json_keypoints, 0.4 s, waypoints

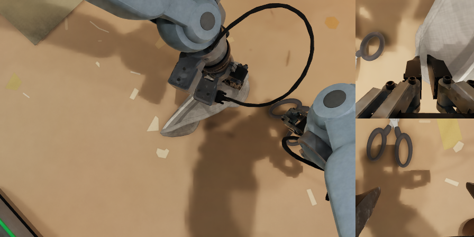R 499 -238 129, 17 -1 -99, -6 -100 0, 101. L 523 -49 44, 25 -28 -93, -23 91 -34, 9. Camera 194 -197 960, 20 20 -96, 70 -71 0
{"right": {"points": [478.3, -237.1, 247.1, 502.3, -177.4, 129.0, 494.9, -298.5, 128.6]}, "left": {"points": [493.2, -15.6, 155.4, 519.8, -36.2, 39.2, 526.5, -62.7, 49.1]}}

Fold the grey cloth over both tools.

{"right": {"points": [478.2, -237.2, 246.9, 502.2, -177.5, 128.9, 494.8, -298.6, 128.5]}, "left": {"points": [493.8, -18.5, 144.6, 521.5, -43.1, 30.1, 526.2, -61.3, 36.9]}}
